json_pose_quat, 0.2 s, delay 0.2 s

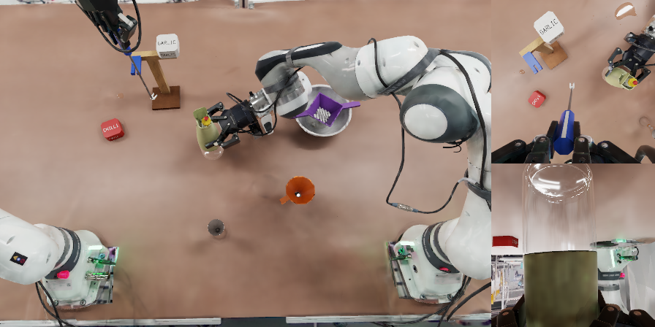R 333 140 136, -38 89 -23, -92 -39 0, 69. L 400 273 489, 2 2 -100, -52 -85 -3, 18. Camera -82 9 1055, 33 0 -94, -1 -100 -1
{"right": {"position": [0.333, 0.140, 0.136], "rotation": [0.342, -0.654, 0.431, 0.519], "gripper": 0.069}, "left": {"position": [0.400, 0.273, 0.489], "rotation": [0.014, -0.962, 0.272, -0.007], "gripper": 0.018}}

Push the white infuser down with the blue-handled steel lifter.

{"right": {"rotation": [0.342, -0.655, 0.431, 0.518], "gripper": 0.028}, "left": {"position": [0.361, 0.188, 0.546], "rotation": [0.001, -0.900, 0.436, 0.000], "gripper": 0.000}}
